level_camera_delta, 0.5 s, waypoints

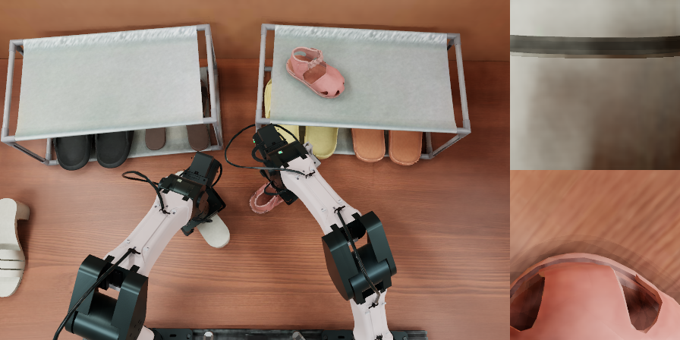R 77 951 236, 9 99 6, 63 -1 -78, 68. L -133 932 153, 1 100 0, 80 -1 60, 71. Camera 969, 0 96 28, 100 0 0

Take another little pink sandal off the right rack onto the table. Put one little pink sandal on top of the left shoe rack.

R499493501499500500512 L500493501501500500513
